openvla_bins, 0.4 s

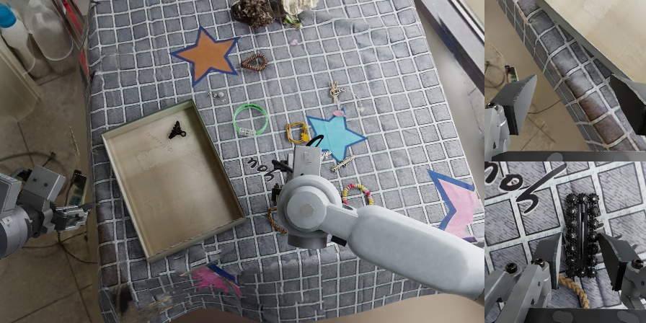R 103 65 1000, 2 0 100, 100 8 -2, 35. L -307 68 885, 20 -16 97, 92 36 -14, 69. Camera 972, 0 -36 -93

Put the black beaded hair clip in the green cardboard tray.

127 127 127 128 127 128 0 128 128 128 128 128 128 179
